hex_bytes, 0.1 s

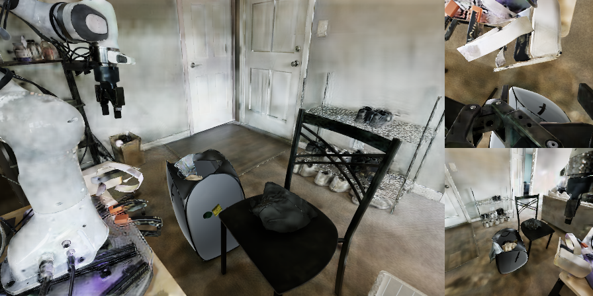R -391 240 747, -5 99 -14, -79 4 61, 78. Camera 479, -1 45 89, 100 3 0

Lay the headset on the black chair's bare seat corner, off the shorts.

87984D8F17F18177DE1CB
